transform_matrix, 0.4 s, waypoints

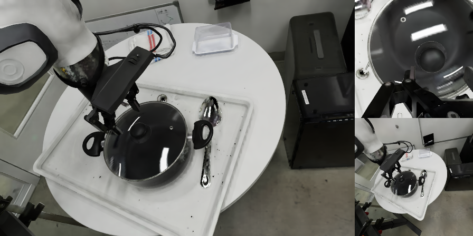R 504 -85 204, -2 -1 -100, -100 0 2, 68. Camera 358 -449 615, 38 48 -79, 48 -83 -27
matrix: 0.002 -1.000 -0.018 0.504 -1.000 -0.001 -0.014 -0.085 0.014 0.018 -1.000 0.204; gripper: 0.068

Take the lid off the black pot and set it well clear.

matrix: 0.002 -1.000 0.000 0.509 -1.000 -0.002 -0.001 -0.084 0.001 0.000 -1.000 0.150; gripper: 0.069
